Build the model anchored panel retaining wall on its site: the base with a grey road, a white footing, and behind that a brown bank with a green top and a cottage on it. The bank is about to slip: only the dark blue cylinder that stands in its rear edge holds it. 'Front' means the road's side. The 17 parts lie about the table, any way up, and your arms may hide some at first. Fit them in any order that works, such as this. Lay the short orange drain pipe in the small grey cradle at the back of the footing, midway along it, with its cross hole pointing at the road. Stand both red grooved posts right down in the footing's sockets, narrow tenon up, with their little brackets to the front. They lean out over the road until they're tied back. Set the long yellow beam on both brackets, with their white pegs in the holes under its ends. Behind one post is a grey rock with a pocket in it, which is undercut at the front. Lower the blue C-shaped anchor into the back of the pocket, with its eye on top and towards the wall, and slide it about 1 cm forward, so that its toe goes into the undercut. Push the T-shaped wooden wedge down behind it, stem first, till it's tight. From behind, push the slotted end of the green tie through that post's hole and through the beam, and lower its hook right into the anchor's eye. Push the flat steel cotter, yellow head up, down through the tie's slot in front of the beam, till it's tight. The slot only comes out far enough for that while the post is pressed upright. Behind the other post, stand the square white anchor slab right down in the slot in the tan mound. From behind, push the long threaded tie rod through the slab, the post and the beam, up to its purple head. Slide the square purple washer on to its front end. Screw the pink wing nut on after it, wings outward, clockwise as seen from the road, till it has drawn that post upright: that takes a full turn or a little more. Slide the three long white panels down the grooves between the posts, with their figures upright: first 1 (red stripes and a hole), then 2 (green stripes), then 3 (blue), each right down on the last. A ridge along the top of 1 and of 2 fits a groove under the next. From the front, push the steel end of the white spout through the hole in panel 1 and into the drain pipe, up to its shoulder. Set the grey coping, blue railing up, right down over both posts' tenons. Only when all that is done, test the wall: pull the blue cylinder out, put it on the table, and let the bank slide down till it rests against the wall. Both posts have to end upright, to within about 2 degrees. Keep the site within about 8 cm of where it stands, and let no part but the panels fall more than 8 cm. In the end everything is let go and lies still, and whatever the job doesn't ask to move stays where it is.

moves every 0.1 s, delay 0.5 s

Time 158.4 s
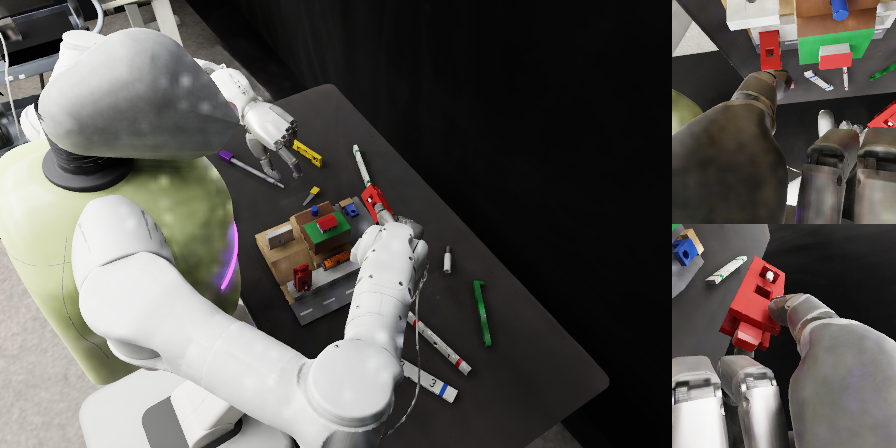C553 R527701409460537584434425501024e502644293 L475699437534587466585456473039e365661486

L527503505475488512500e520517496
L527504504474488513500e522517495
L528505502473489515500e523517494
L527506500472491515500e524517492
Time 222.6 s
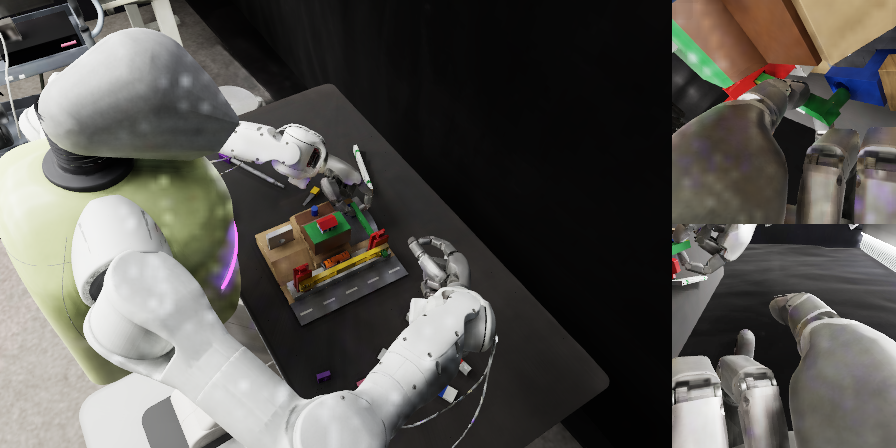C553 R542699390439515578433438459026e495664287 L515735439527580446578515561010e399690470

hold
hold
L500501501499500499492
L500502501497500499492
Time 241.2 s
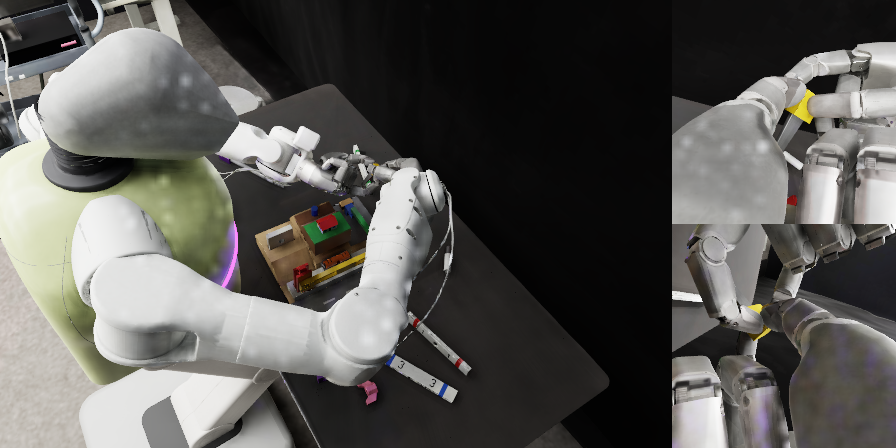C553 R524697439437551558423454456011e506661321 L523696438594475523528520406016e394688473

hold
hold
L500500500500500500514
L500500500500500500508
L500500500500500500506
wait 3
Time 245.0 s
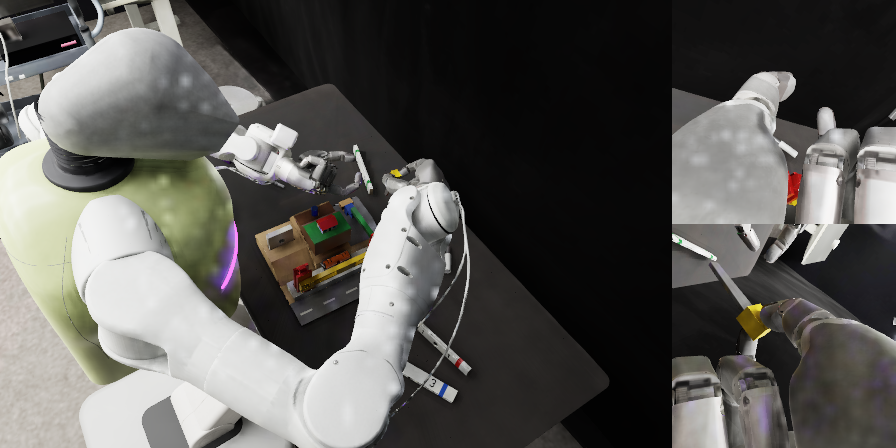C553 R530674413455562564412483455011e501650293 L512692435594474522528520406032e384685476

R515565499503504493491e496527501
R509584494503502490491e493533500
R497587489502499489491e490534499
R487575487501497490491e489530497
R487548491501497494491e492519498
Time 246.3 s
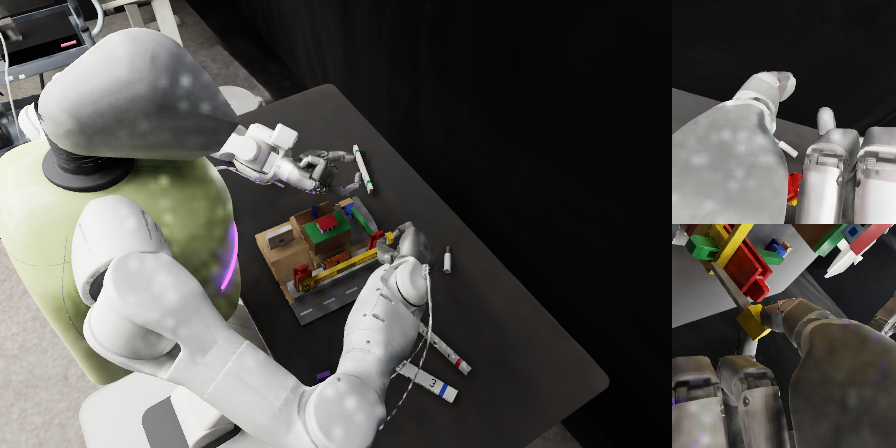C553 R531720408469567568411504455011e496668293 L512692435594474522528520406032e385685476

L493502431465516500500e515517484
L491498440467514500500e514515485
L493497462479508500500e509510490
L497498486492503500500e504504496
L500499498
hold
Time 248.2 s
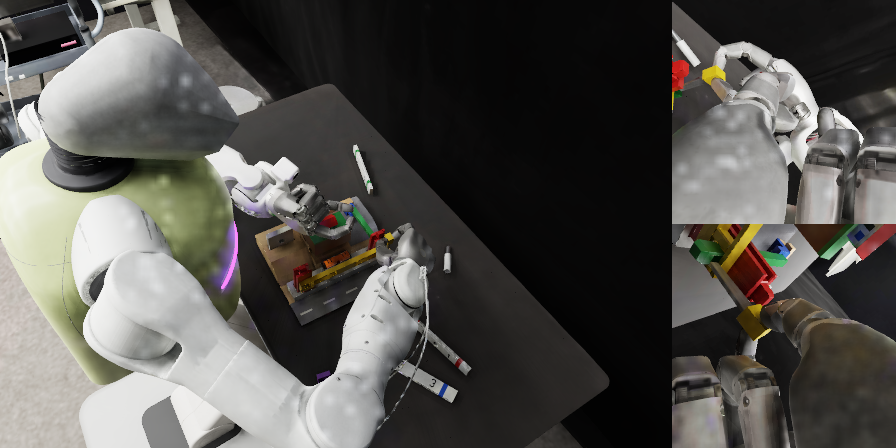C553 R531721409471567569410505456011e496669293 L508693404598484509503465406032e391692469

R498500503
R498500502
hold
hold
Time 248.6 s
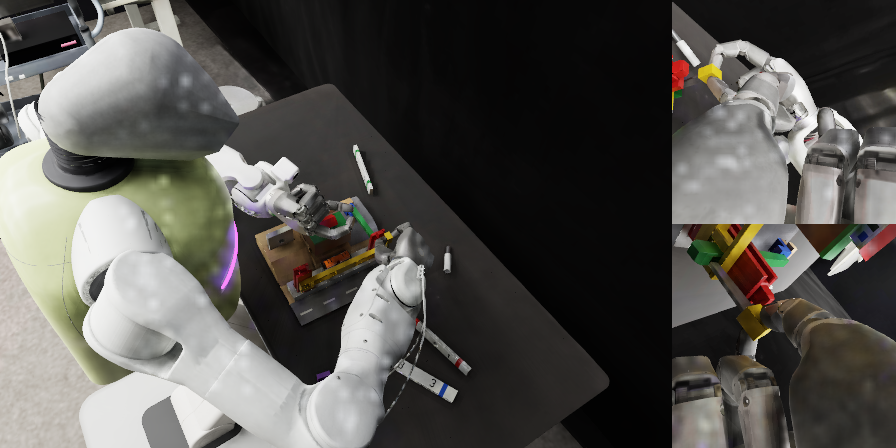C553 R530722410471567569410506457011e496669294 L508693404598484509503465406032e391692469

hold
R500502500
R500503500
R500502501
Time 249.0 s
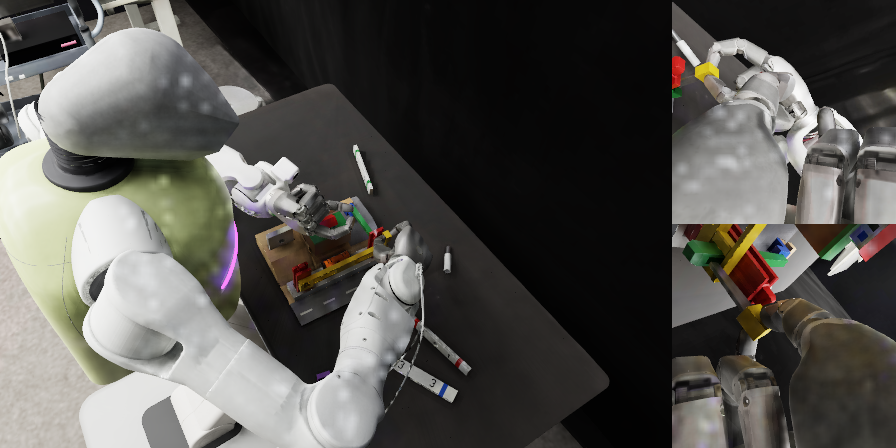C553 R530722411471567569410506457011e496670294 L508693404598484509503465406033e391692469

R499502501
R499504500
R499503500
R500500500
hold
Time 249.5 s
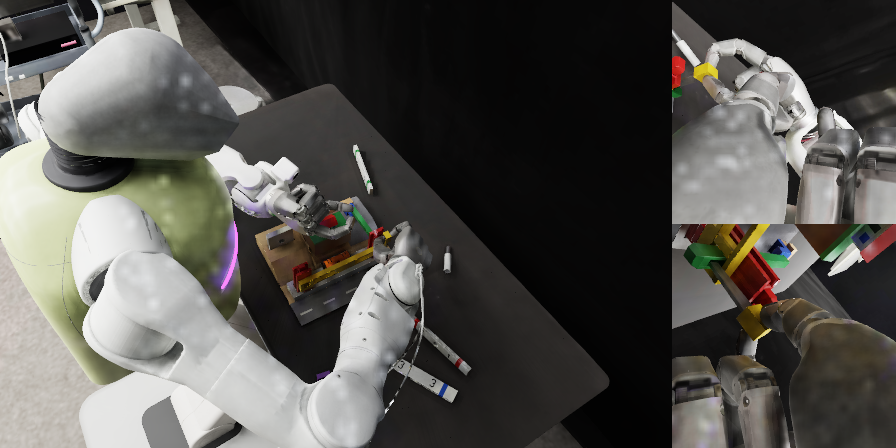C553 R530722411471567569410506457011e496670294 L508693404598484509503465406033e391692469

hold
hold
R500499500
R500498500
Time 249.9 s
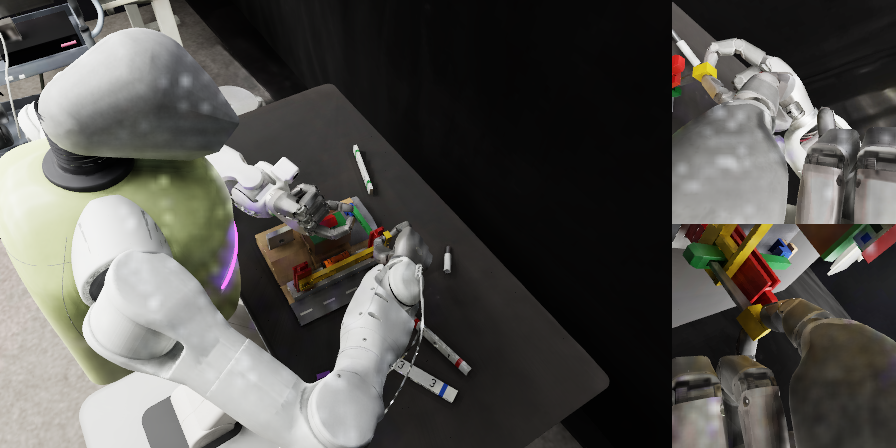C553 R530723411472566569410506457011e496670295 L508693404598484509503465406033e391692469

R500498500
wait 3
R500501500
R500503500501500500491
R500503500
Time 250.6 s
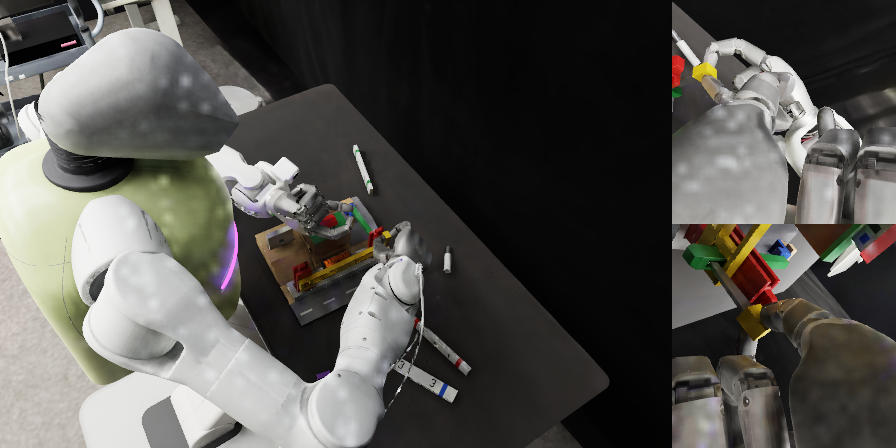C553 R530722411471567569410506457011e496670295 L508693404598484509503465406033e391692469

R499503500501499501491
R499504500
R500500500
R500500500
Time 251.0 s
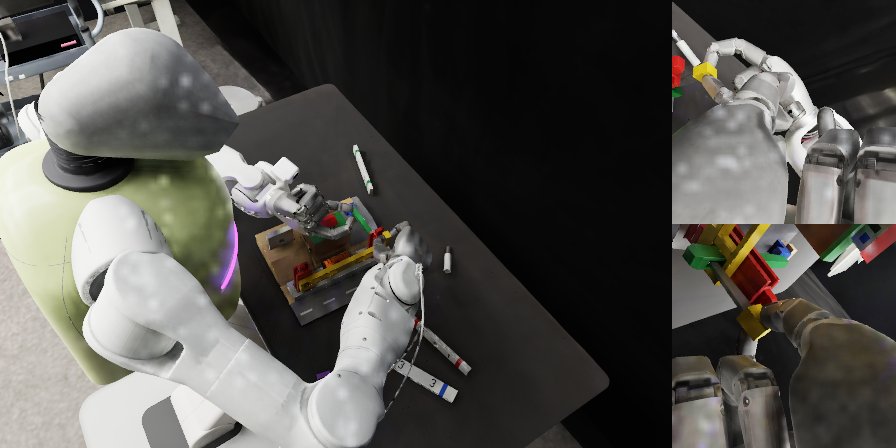C553 R530723411471567569410506457011e496670295 L508693404598484509503465406033e391692469

hold
hold
hold
R500499500
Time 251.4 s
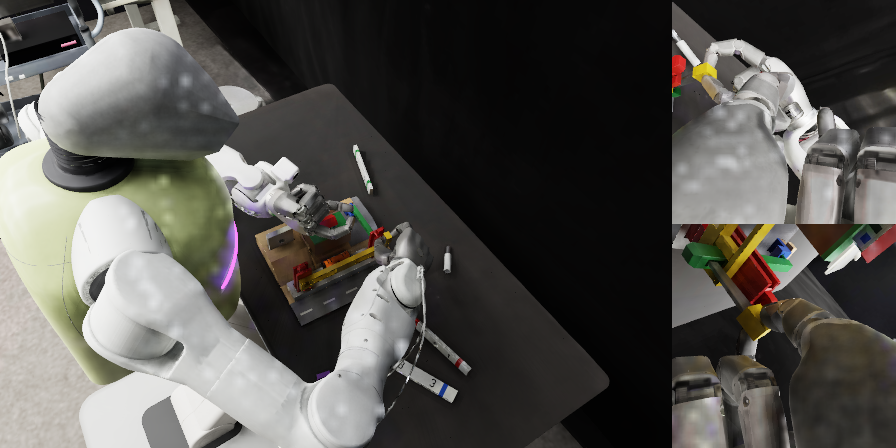C553 R530723411470565570410506456011e496670295 L508693404598484509503465406033e391692469

R500498500
hold
hold
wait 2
R499501500
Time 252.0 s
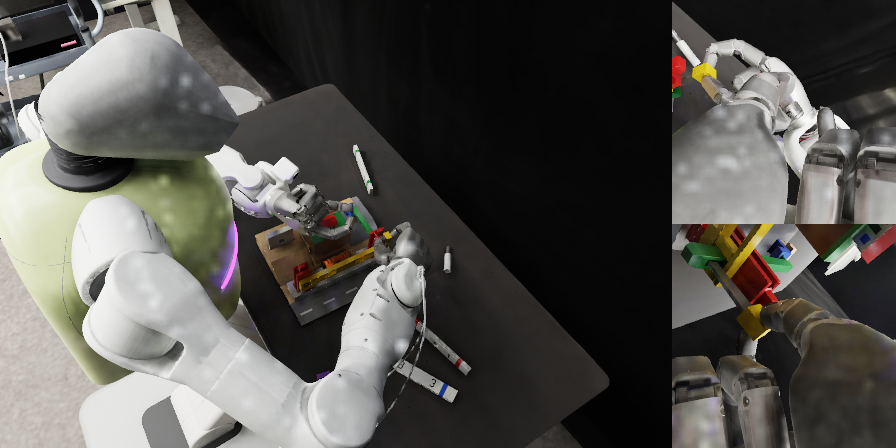C553 R530723411470566569410506456011e496670295 L508693404598484509503465406033e391692469

R499503500501500500491
R499504499
R499504499
R500500500
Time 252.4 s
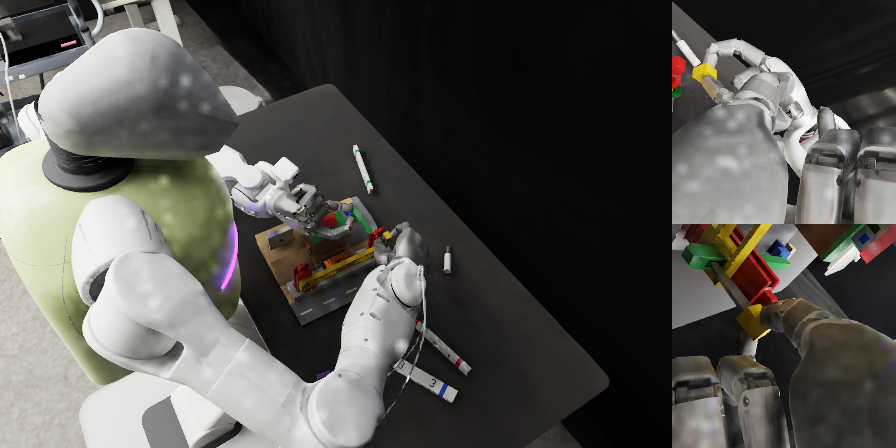C553 R530723411470566569410506456011e496670295 L508693404598484509503465406033e391692469

R500500500
hold
hold
hold
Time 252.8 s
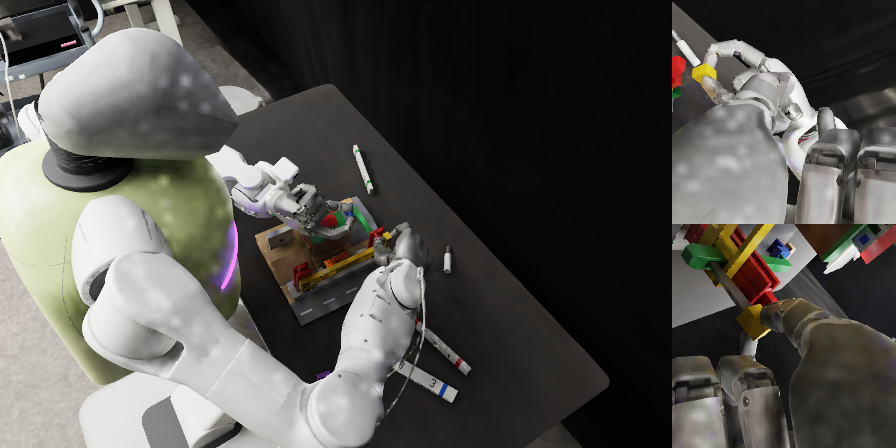C553 R530723410470565570410506456011e496670295 L508693404598484509503465406033e391692469

hold
R500502500
R500504500
R499504500
R499504500
R500504500
R500504501
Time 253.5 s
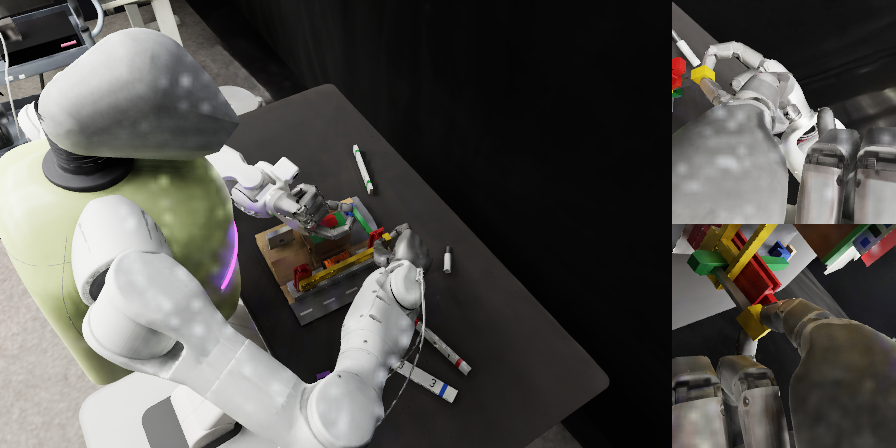C553 R530724410470565570410506456011e496671295 L508693404598484509503465406033e391692469

R499504501
R499504500
R499504500
R499504500
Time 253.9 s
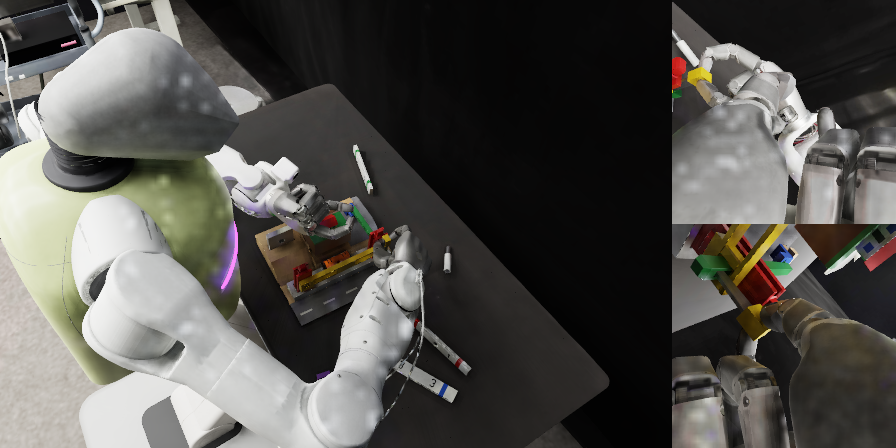C553 R530725410470565570410506456011e496671295 L508693404598484509503465406033e391692469

R499504500
R500504500
R500504500
R500504500
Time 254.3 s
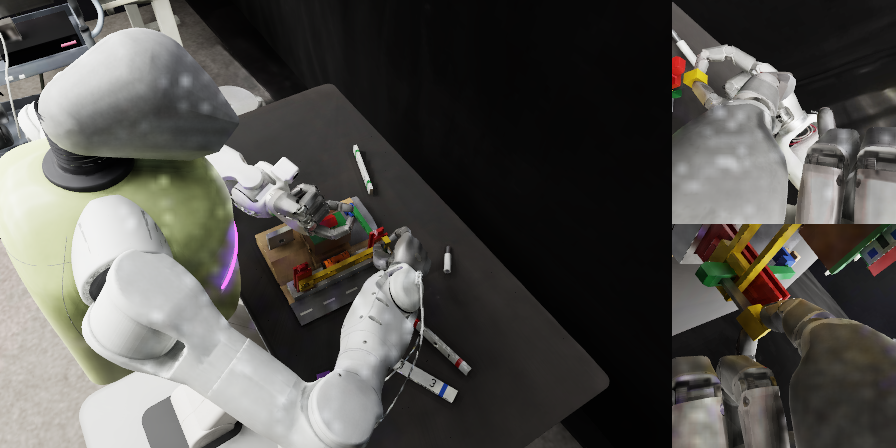C553 R530727410470565570410506456011e496672296 L508693404598484509503465406033e391692469

R500504500
R499504500
R499504500
R500504500
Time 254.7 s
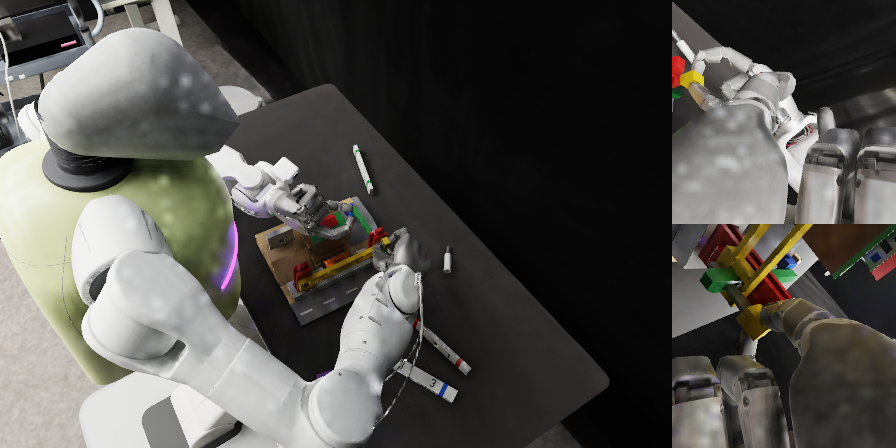C553 R530728410470565570410506456011e496672296 L508693404598484509503465406033e391692469

R500504500
R500504499
R500504499
R500505500
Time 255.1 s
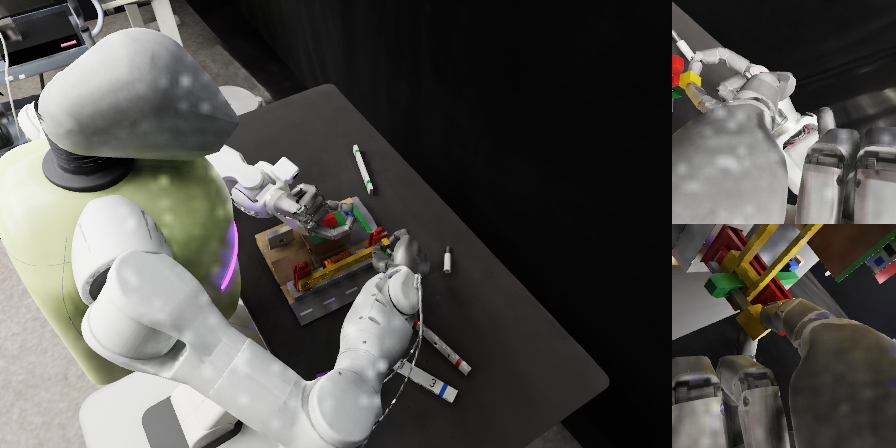C553 R530729411470565570410506456011e496673296 L508693404598484509503465406033e391692469

R500504500
R500502499
hold
hold
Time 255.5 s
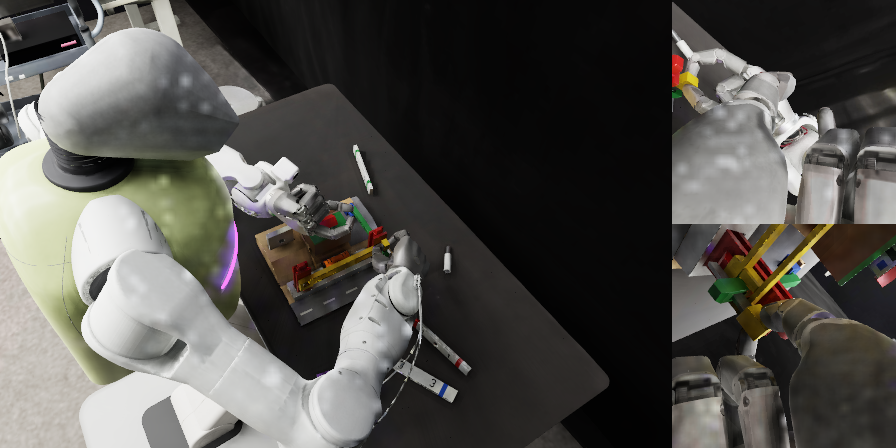C553 R530730411470564570410506456011e496673297 L508693404598484509503465406033e391692469

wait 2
R500502499
R500502500
R500502500
R500503500
R500503499
R500500500
hold
R500500499
hold
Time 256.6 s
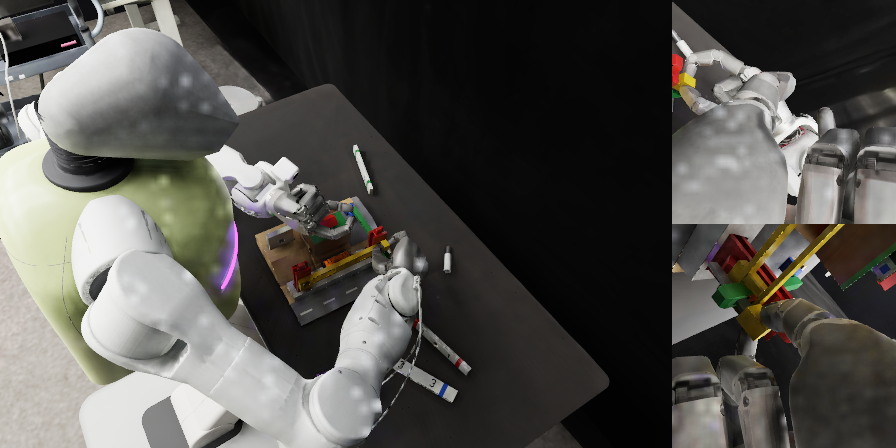C553 R530731411470564570410506456011e496674297 L508693404598484509503465406033e391692469

hold
hold
hold
R500500500500500500514
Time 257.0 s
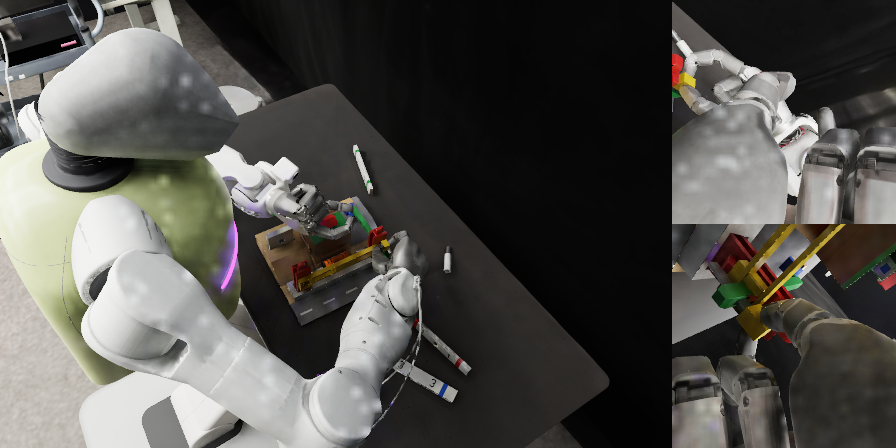C553 R530731411470565570410506456011e496674297 L508693404598484509503465406033e391692469

R500500500501500500508
R500500500501500500505
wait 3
R500500500500500500510
R501501498500500500510
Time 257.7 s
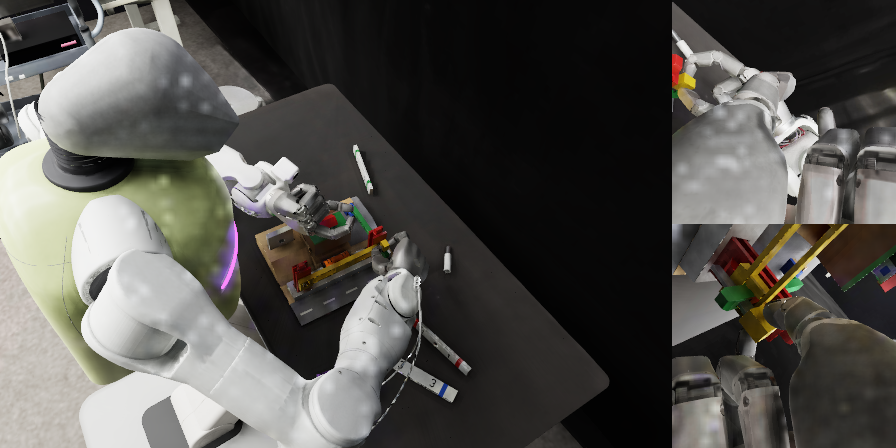C553 R529732410470565570410506456016e496674297 L508693404598484509503465406033e391692469

R503492496500500500506
R504484493
R505481492
R504482492
R503489496
R501497499
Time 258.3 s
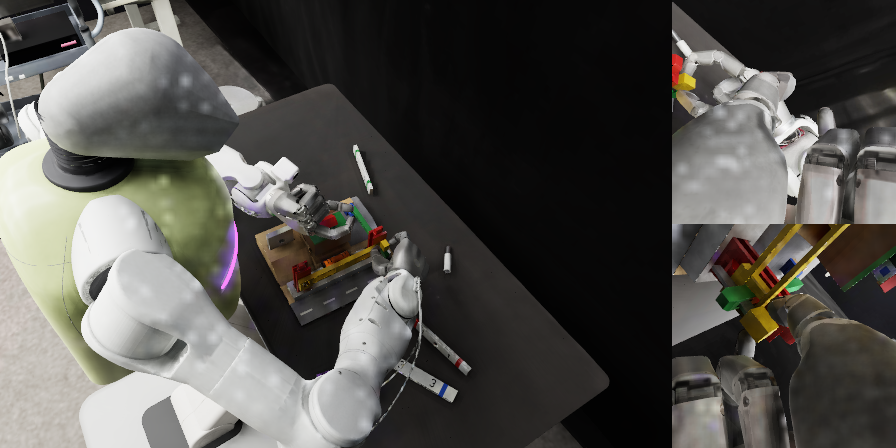C553 R530731410470564570411506456023e496674297 L508693404598484509503465406033e391692469

hold
hold
L500485500500500500466
L500470500500500500466
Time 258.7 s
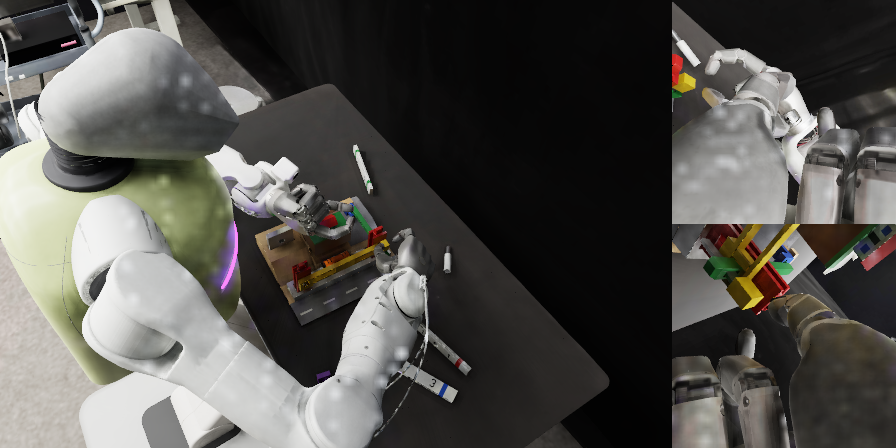C553 R531724407470564570410506456024e496670293 L508693404598484509503465406033e391692469

L500465500500500500492
L500466500
L500481501
L500495501
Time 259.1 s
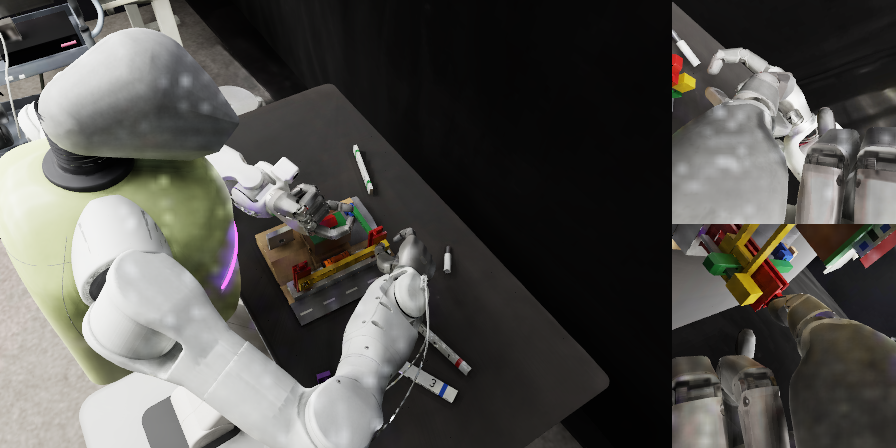C553 R531724407470564570410506456024e496670293 L508692403598484509503465406020e391692469

hold
hold
hold
Le500500500
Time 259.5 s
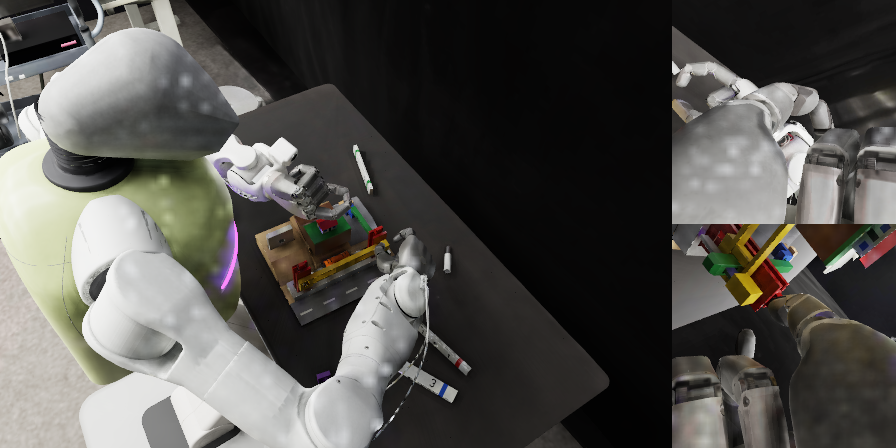C553 R531724407470564570410506456024e496670293 L508679403598484509502464407000e393690471

L500500501502499499500e500500500
L501500502503499498500e500500500
L502500503504498497500e500500500
L503500505505498497500e501500500
L504499506507497496500e501500500
L504499506508497495500e502500500
L505499507509496494500e502499500
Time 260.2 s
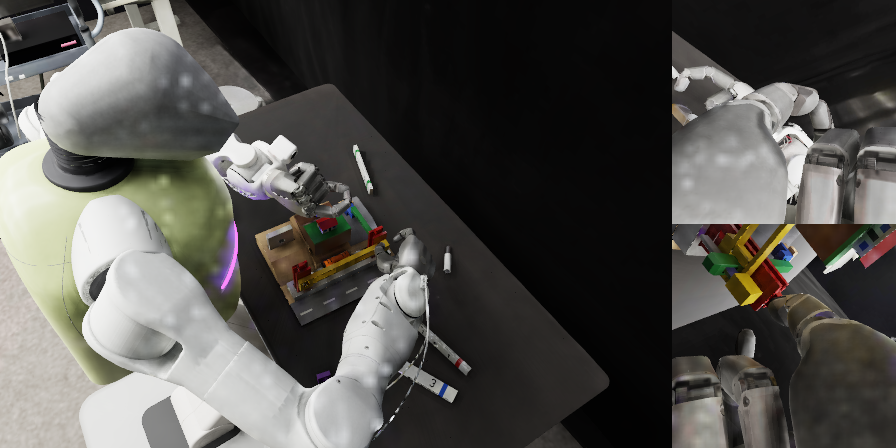C553 R531724407470564570410506456024e496670293 L508678404598483509503466406000e393689472

L505499508510496494500e502499500
L505498509511496493500e502499500
L506497509513495492500e502499500
L506497509514495492500e502499500
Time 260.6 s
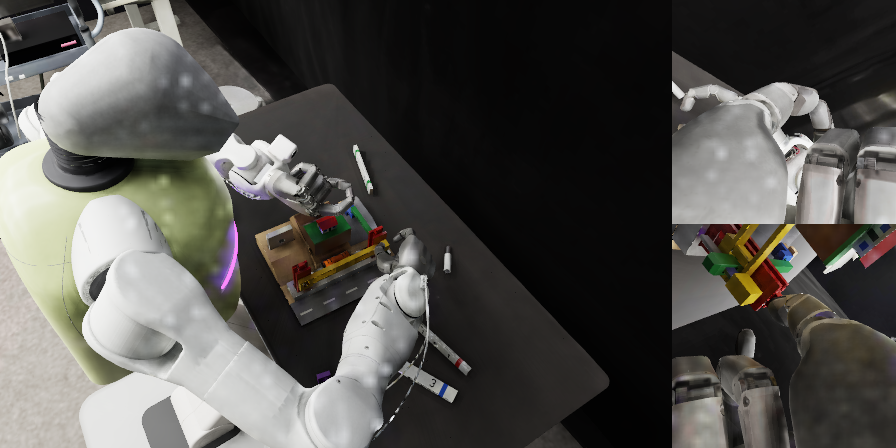C553 R531724407470564570410506456024e496670293 L509678406597477511505475403000e393689472

L505497510514495492500e502499500
L505496510515494491500e502499500
L505495510516494490500e503499500
L505495509517494489500e503499500
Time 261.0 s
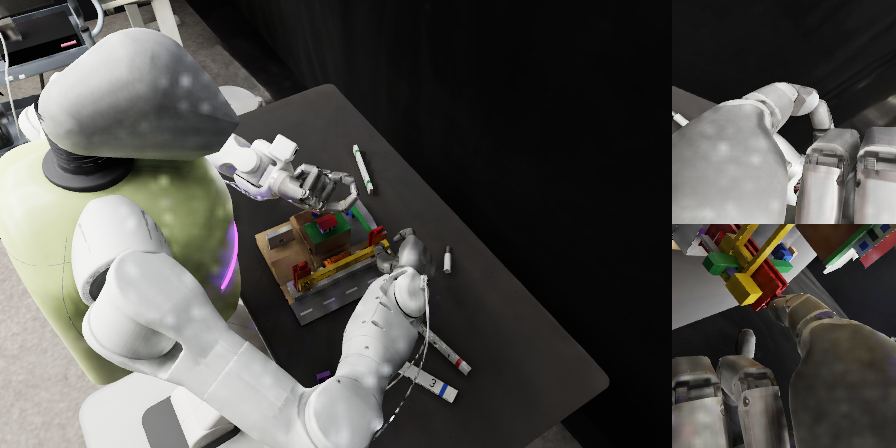C553 R531724407470564570410506456024e496670293 L512677409593465512509490401000e394689472

L505494508518494489500e503499500
L504494507518494489500e503499500
L503494507519494488500e503498501
L503494506520495488500e503498501
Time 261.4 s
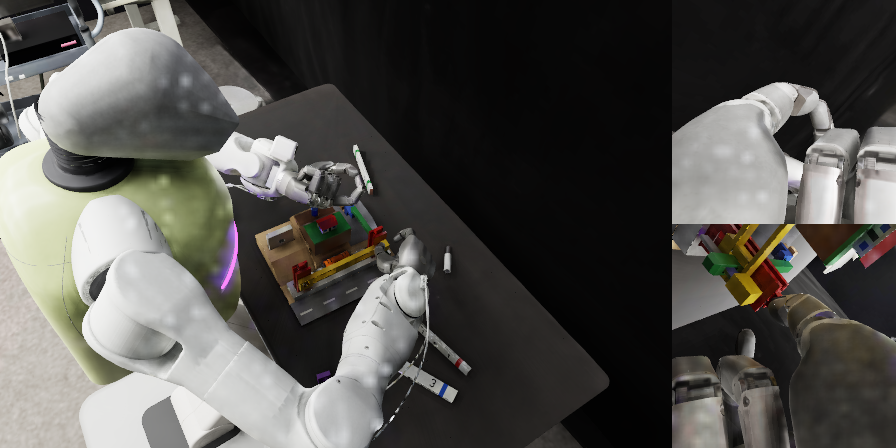C553 R531724407470564570410506456024e496670293 L514676414586451510517511402000e395689472

L502494505520495488500e503499500
L502494503520495488500e503499500
L501495502521495488500e503499500
L500496501522496487500e503498501
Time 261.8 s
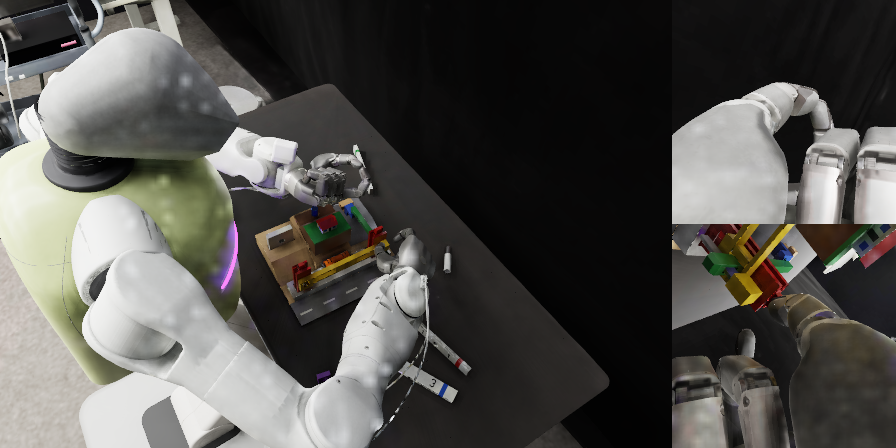C553 R531724407470564570410506456024e496670293 L516673417576435501529533410000e396688472

L500498499523496487500e503498501
L500499497523496487500e504498500
L499501496523497487500e504499500
L499503495523498487500e503498500
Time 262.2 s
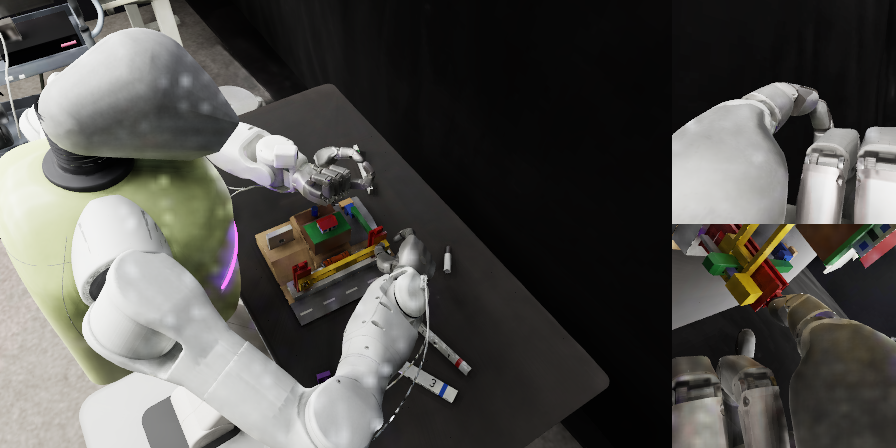C553 R531724407470564570410506456024e496670293 L517671419563424484543552426000e397688472

L499505495523498488500e503498501
L499507494524498488500e503498501
L498509494524499488500e503498500
L498511493524500489500e503498500
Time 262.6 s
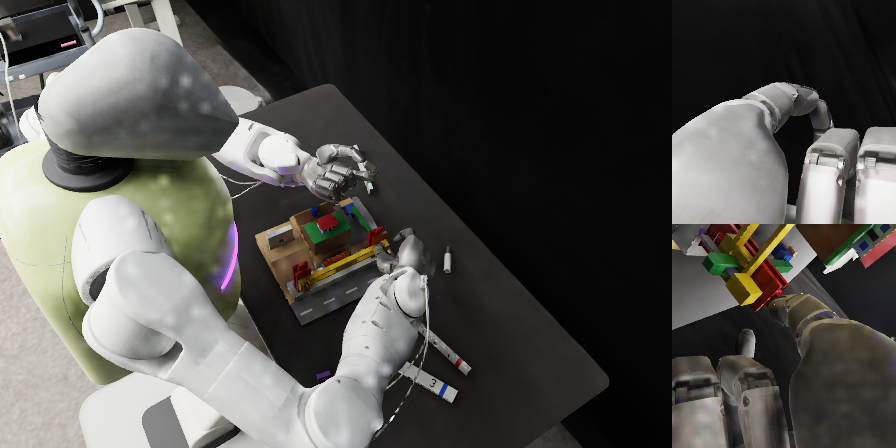C553 R531724407470564570410506456024e496670293 L517670418550423460559563450000e398687473

L499514493524500489500e503498500
L499517494524500490500e504498500
L499519495524501490500e503498501
L500521497524502491500e503498500
